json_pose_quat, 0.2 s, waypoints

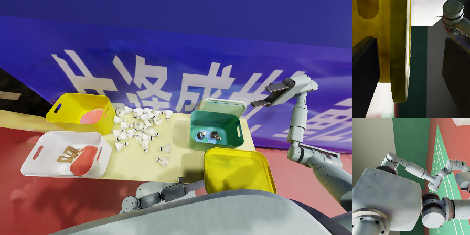R 440 -463 481, -12 99 1, -1 1 -100, 88. L 175 -171 207, 7 -100 0, -1 0 100, 44. Base. Head -11 58. Camera 170 -13 850, 51 -15 -85, -18 -98 6
{"right": {"position": [0.440, -0.463, 0.481], "rotation": [0.708, -0.704, -0.040, 0.043], "gripper": 0.088}, "left": {"position": [0.175, -0.171, 0.207], "rotation": [0.707, 0.706, 0.023, 0.029], "gripper": 0.044}, "base": [0.000, 0.000, 0.000], "head": [-0.193, 1.012]}

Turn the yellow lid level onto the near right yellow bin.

{"left": {"position": [0.175, -0.167, 0.207], "rotation": [0.706, 0.707, 0.025, 0.030]}, "head": [-0.192, 1.011]}
